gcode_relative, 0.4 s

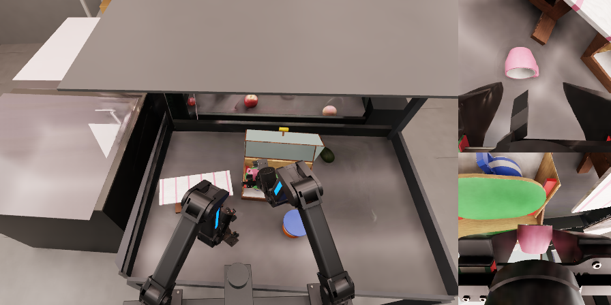R 510 -79 172, 74 26 -62, -18 96 20, 50. L 341 79 95, 57 -7 -82, 50 -76 41, 72. Camera -84 30 1219, 57 0 -82, -3 -100 -2

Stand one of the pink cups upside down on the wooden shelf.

T1 G91 G1 X4.9 Y-4.9 Z-12.6 A-3.0 B-9.0 C4.6 S36.6
T2 G91 G1 X3.5 Y-0.2 Z-13.2 A5.3 B1.0 C0.6 S72.2
